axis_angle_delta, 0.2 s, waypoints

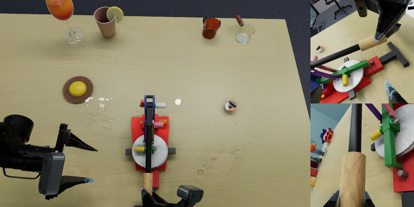R 221 8 92, 79 56 -25, 8 -49 -87, 23. L 280 139 148, -7 -94 -33, -87 21 -44, 69. Camera 158 -11 746, 42 0 -91, -1 -100 0

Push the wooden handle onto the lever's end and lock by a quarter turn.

right position: -0.2 0.2 0.0; gripper: 4.1
left position: 0.0 -0.2 0.0; rotation: 0.24 -0.97 -0.11 0.5; gripper: 7.0
